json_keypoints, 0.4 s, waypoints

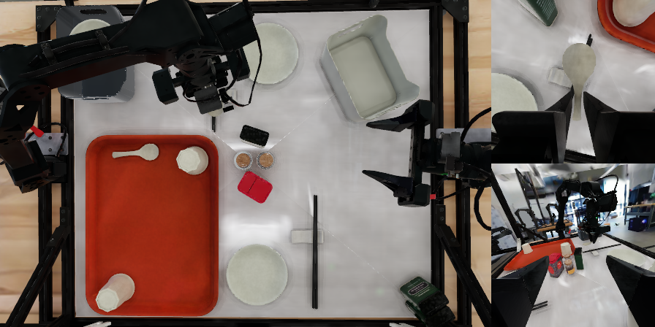R 31 -215 173, 15 99 -6, 97 -16 -17, 79. L 173 86 66, -6 -2 -100, -30 95 0, 14. Camera 6 -9 697, 0 3 -100, -1 -100 -3
{"right": {"points": [12.5, -333.8, 180.5, -17.3, -207.5, 181.4, 78.7, -223.3, 165.0]}, "left": {"points": [180.8, 88.5, 185.2, 168.1, 101.7, 65.5, 178.1, 69.6, 65.6]}}

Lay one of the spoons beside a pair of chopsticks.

{"right": {"points": [12.5, -333.8, 180.5, -17.7, -207.4, 181.2, 79.4, -223.4, 164.7]}, "left": {"points": [227.4, 46.6, 151.2, 217.3, 55.3, 31.5, 217.0, 35.3, 31.8]}}
